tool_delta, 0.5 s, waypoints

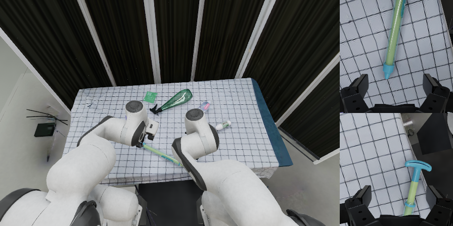R 132 904 345, 15 99 -6, -27 -2 -96, 74. L -160 906 413, -2 100 2, -28 1 -96, 73. Camera 1099, -2 84 54, 100 2 0

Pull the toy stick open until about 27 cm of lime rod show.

R464547594494510518494 L545493594498503519495
